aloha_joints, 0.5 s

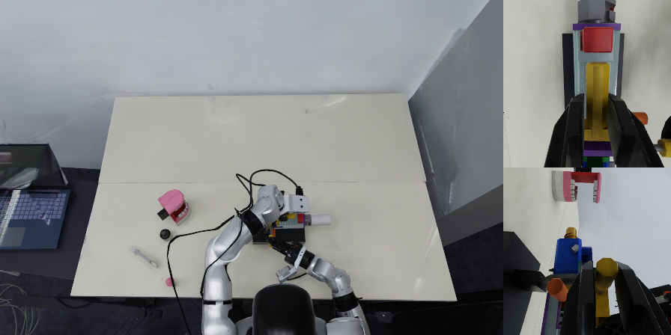R joints -6 -19 10 -19 -61 -40 18, 260 10 136, 52 85 -8, 0 9 100, 14. L joints -108 20 -88 38 -45 44 -65, 331 -36 140, -1 -31 -95, -100 1 1, 16. Camera -9 57 1138, 45 0 -89, -2 -100 -1
[-1.884, 0.343, -1.542, 0.665, -0.787, 0.771, -1.133, 0.19, -0.111, -0.331, 0.177, -0.333, -1.072, -0.698, 0.320, 0.17]

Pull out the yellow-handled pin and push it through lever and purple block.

[-1.884, 0.343, -1.542, 0.665, -0.787, 0.771, -1.132, 0.00, -0.184, -0.337, 0.169, -0.251, -1.049, -0.704, 0.313, 0.00]
